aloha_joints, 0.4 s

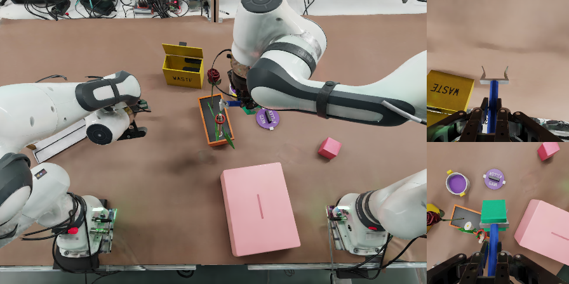R joints 32 -3 24 -109 1 107 115, 295 -64 372, 0 0 -100, -84 -54 0, 16. L joints 47 -18 -76 -151 132 172 7, 423 332 147, 69 -1 -72, -9 99 -11, 15. Camera -77 22 1045, 34 0 -94, -1 -100 0
[0.814, -0.315, -1.321, -2.641, 2.307, 3.006, 0.125, 0.18, 0.564, -0.059, 0.413, -1.903, 0.019, 1.865, 2.006, 0.18]

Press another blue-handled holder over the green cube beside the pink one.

[0.799, -0.680, -1.217, -2.782, 2.419, 3.244, -0.215, 0.00, 0.564, -0.059, 0.413, -1.903, 0.019, 1.865, 2.006, 0.00]
